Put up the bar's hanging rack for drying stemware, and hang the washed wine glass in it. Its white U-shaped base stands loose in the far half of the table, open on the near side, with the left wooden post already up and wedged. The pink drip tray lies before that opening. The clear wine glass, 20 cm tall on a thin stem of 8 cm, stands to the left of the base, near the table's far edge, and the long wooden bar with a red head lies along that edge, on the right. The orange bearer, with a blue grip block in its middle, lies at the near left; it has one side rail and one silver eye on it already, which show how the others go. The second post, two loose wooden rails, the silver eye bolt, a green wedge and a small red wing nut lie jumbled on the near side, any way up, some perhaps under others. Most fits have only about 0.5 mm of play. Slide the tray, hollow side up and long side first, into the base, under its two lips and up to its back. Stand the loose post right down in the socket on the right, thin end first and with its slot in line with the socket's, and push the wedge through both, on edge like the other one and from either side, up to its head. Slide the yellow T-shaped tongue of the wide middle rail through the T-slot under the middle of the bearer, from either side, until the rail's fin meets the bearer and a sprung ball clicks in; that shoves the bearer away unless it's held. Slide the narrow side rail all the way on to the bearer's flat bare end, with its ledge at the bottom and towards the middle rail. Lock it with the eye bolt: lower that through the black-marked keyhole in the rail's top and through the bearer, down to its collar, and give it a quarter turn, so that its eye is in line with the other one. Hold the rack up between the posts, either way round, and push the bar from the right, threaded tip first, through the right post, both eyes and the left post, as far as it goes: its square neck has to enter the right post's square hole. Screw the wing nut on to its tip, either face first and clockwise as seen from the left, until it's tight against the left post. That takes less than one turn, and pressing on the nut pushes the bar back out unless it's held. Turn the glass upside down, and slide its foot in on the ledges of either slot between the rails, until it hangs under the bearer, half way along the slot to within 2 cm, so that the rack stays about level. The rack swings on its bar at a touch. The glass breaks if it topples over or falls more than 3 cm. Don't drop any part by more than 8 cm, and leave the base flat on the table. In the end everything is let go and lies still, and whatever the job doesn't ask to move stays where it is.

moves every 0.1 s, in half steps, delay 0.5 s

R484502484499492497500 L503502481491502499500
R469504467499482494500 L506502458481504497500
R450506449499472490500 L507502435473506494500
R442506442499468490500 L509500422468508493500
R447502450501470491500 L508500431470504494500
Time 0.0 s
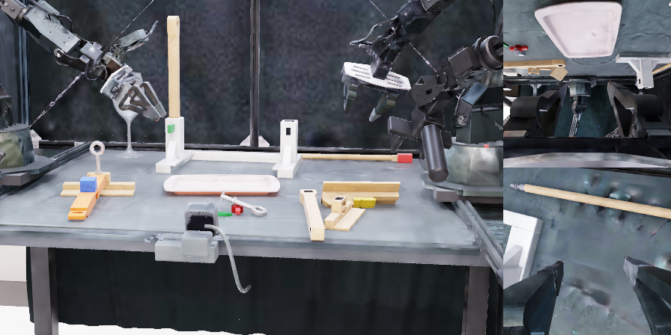C511 R562552666472581551596525514053 L458548612582557493510497599052

R450502449501470491500 L511500430472502496500
R447504446501468491500 L510500425472502496500
R450504449501470491500 L510500427474502495500
R447504450499470490494 L511498426477502494500
R442502449499470490494 L513496422480502494500
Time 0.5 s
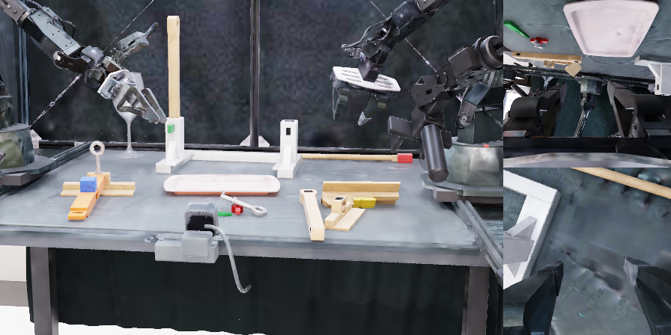C511 R552554657468584544593519531053 L459549600583553480515513598052

R445500453501472491500 L515492428481500492500
R440498453503468492500 L516488426485498490500
R438498449501468491500 L516488422488496489500
R442498454502470494500 L515486423489498491500
R441498451503470492500 L496492430493496493500
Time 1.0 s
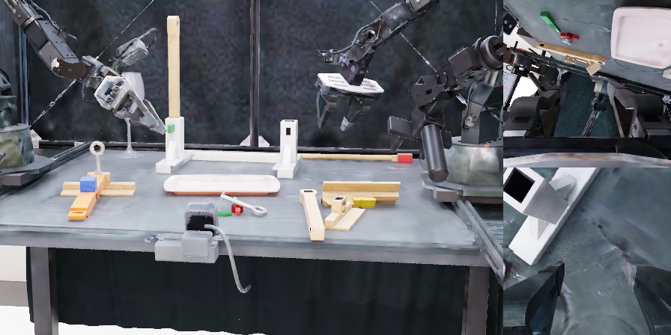C511 R542556645466587536586513550048 L460551585583548471517529594052

R437498451501468491500 L483496436494494494500
R443498452500470493500 L475496437497496493500
R441496451500470493495 L459500461501496496500
R438496449500468493495 L445502482505492496500
R440496450502470494500 L441506494507492497500
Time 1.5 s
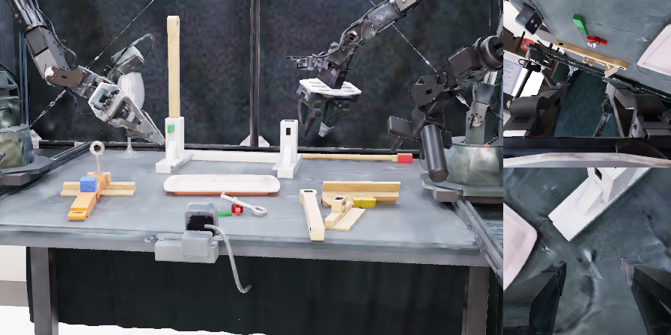C511 R531558634465590527573508568048 L461552570585543469516534593052

R439498447499470494500 L433508503511492498500
R437496446500468493500 L429510513514492497500
R442496449499472494500 L433508513513494499500
R439496447499470494500 L432510515517494499500
R436496445499468494500 L430510518522494500500
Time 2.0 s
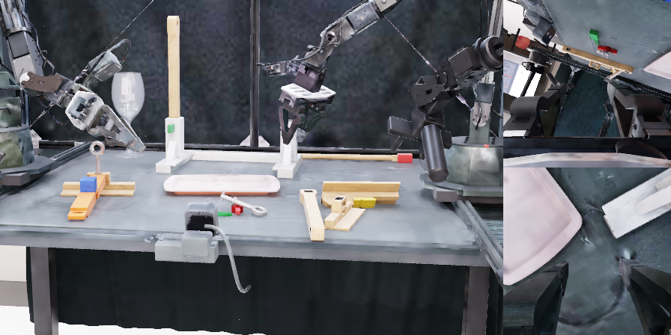C511 R519560622468593519556503583044 L451555562587543474514530594052

R441494448499472494500 L432510515519496501500
R440494446499472494495 L434512516523494501500
R437494443499468494495 L433516520528492502500
R441492448499470494500 L438514514525492502500
R444496451499472494500 L448510506521492502495
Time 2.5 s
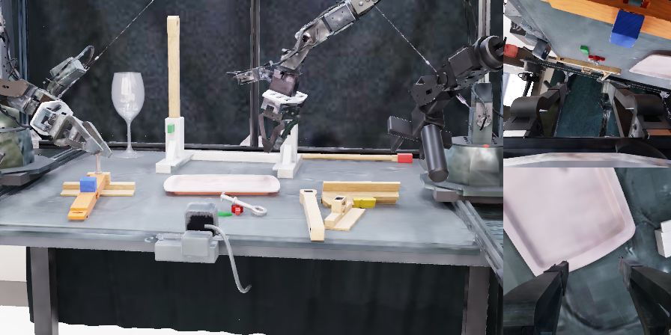C511 R508562611471595510535501594043 L436558565588546484509517598052

R448496456499476497500 L458508505518490502495
R452496461498478499500 L463508504518490502500
R458494465498482499500 L470506502513492502500
R468490476500488500500 L479502498507494500500
R474492485501492503500 L492504497
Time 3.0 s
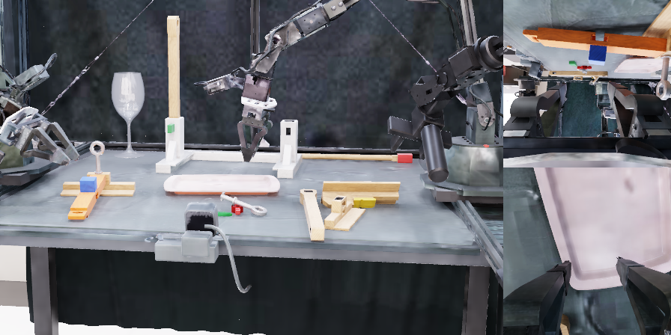C511 R496565599478597503514500599039 L422562569587549497505497600051

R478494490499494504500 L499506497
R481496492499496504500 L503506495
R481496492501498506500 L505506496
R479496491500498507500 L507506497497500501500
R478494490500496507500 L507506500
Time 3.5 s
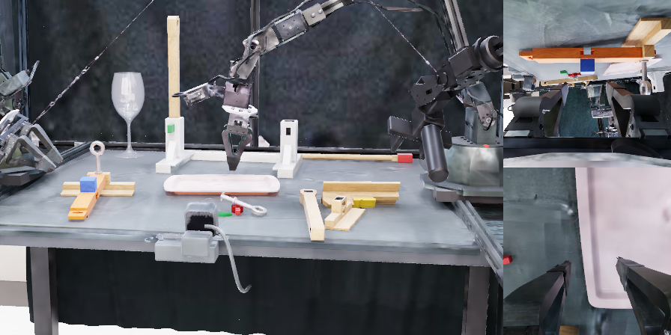C511 R490568593481598500503500600039 L417564571586550508499486599048

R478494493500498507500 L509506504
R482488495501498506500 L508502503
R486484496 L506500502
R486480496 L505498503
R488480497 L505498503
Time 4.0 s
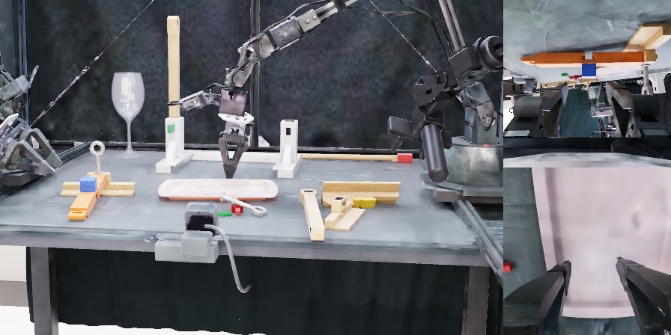C511 R489571592482598500501501600039 L417566570586551507500486599048

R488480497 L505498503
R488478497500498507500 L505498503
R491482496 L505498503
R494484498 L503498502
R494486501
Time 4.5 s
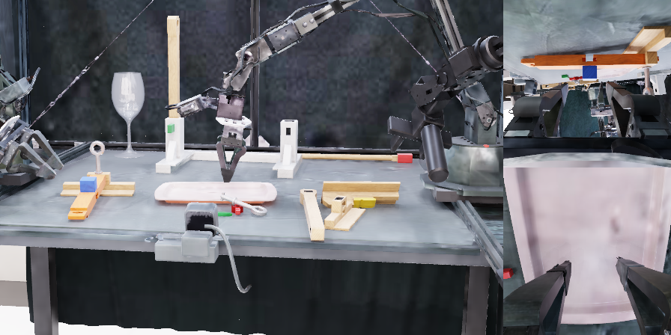C511 R488572592482598500500500600039 L417567570586551507500486599048

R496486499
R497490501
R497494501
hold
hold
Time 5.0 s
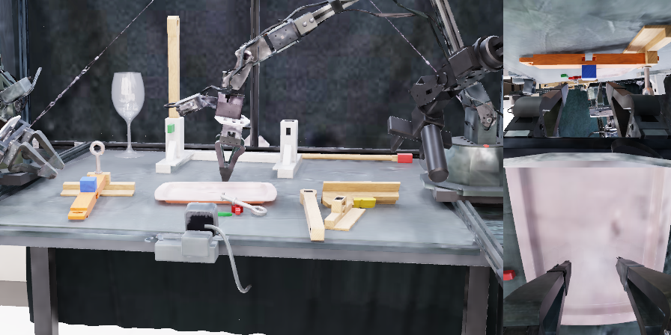C511 R487571591481598500500500600039 L418567570586550507499487599048

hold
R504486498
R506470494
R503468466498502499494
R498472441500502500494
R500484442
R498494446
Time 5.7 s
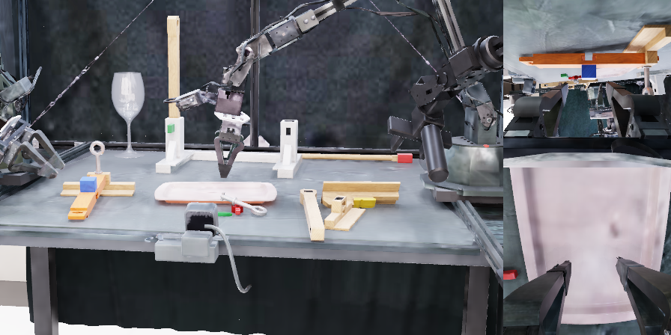C511 R487570591479598500500500600039 L418567570586551507500487599048

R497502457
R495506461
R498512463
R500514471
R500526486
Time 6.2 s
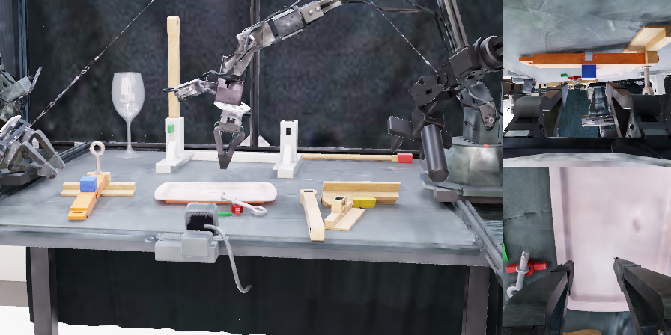C511 R486564582479598499499501600034 L418567570586551507500487599048

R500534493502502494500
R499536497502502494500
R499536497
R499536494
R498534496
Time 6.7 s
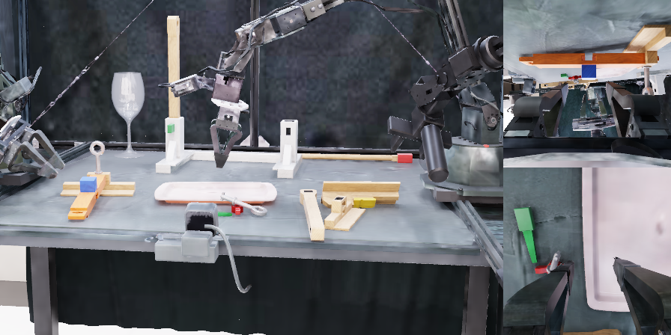C511 R485563575477597499499501600034 L418567570586551507500487599048

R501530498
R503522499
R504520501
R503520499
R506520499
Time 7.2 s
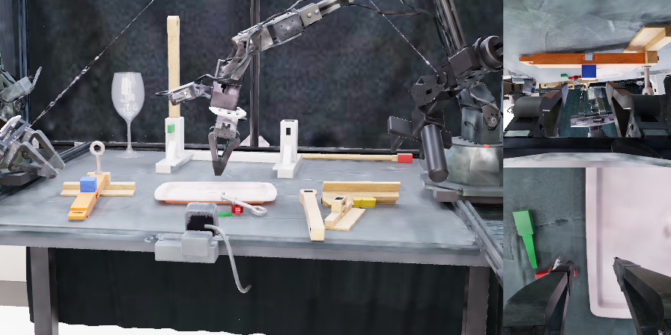C511 R484566574478597500500500600034 L418567570586551507500487599048

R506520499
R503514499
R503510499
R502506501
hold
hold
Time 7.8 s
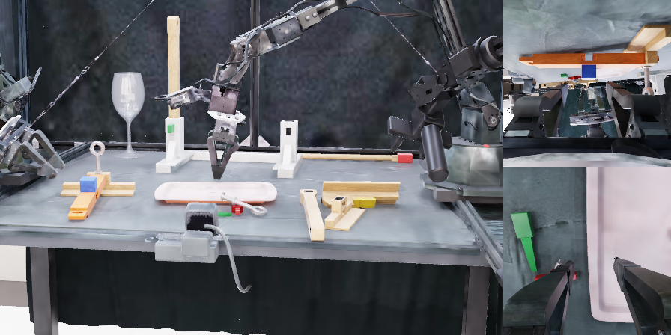C511 R484568574478598500500500600034 L418567570586551507500487599048

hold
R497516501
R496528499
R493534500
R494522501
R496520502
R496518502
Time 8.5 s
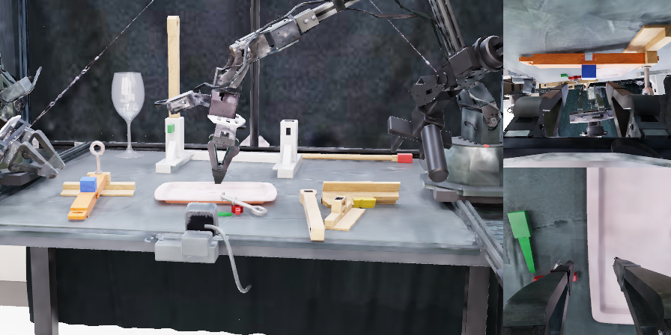C511 R485570574480598500500500600034 L418567570586551507499487599048

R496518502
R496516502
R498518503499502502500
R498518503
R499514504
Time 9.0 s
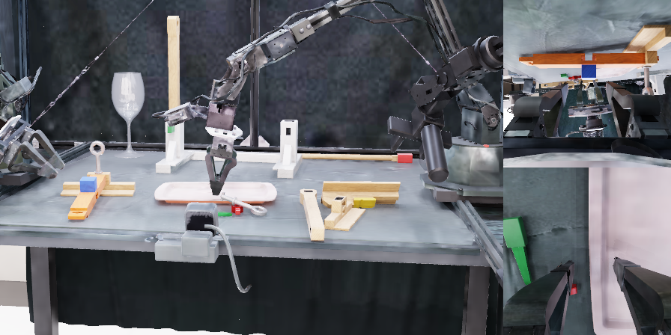C511 R483575574480598500500500600034 L418567570586551507499487599048

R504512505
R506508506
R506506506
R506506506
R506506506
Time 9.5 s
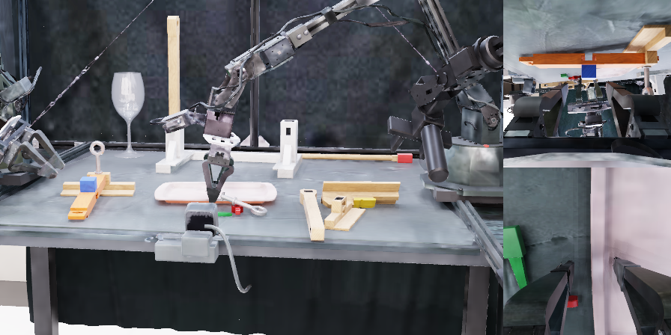C511 R482578573478598500500500600034 L418567570586551507499487599048

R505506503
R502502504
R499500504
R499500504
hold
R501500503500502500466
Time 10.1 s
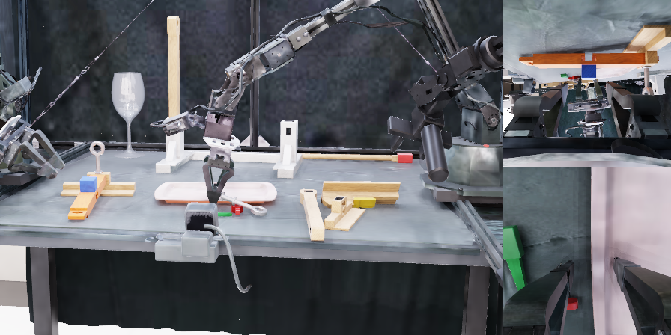C511 R483579573479598500500500600034 L418567570586551507499487599048

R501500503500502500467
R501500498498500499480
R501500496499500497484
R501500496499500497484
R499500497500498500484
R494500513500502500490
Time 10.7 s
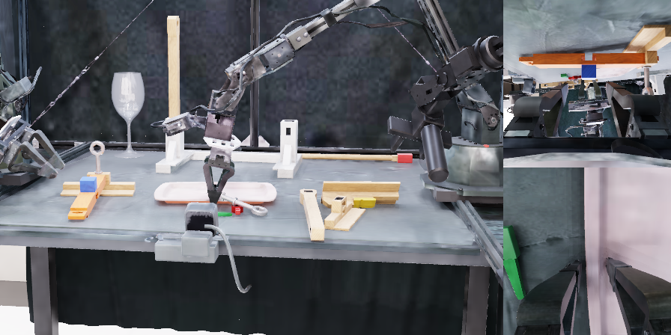C511 R482579574479598500501500600017 L418567570586551507499487599048

R491500528500506500490
R488500540499508502490
R489500553500510500490
R487500559502512501490
R487502559502512501490
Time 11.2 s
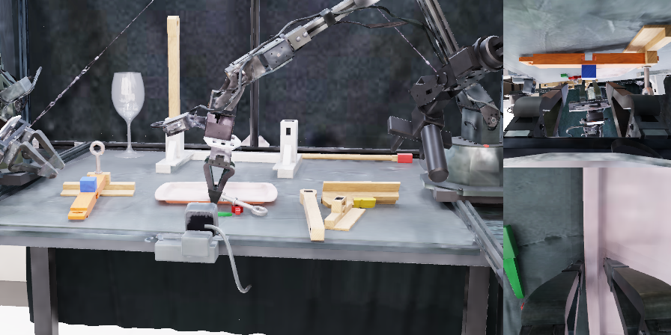C511 R483579574480598500501500600017 L418567570586551507499487599048

R485500558502510501490
R487500559500510500490
R489500560501510498490
R489502560501512498490
R490502558502510501490
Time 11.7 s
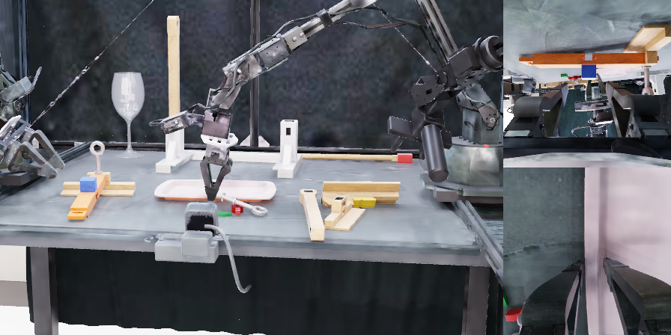C511 R481579581479598501507501600016 L418567570586551507499487599048

R493502558502510501490
R493502560503508499490
R495502564501508498490
R499502548
R502502547
